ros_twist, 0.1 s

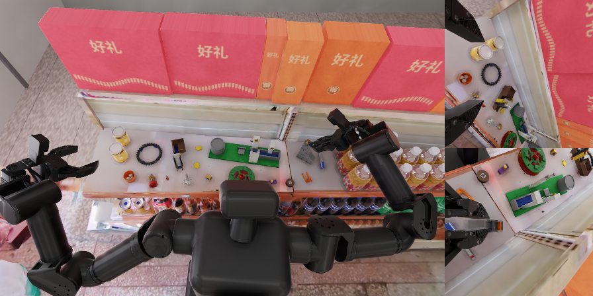R 464 -325 137, 26 45 -85, 87 -50 0, 18. L 266 550 276, 71 -39 -58, -49 -87 -1, 103. Camera -167 46 1088, 53 3 -85, 8 -100 1

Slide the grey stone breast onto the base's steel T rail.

right_twist: {linear: {x: 0.012, y: 0.002, z: -0.019}, angular: {x: -0.13, y: 0.07, z: 0.02}}
right_gripper: {position: 0.017}
left_twist: {linear: {x: 0.000, y: 0.000, z: 0.000}, angular: {x: 0.00, y: 0.00, z: 0.00}}
left_gripper: {position: 0.103}
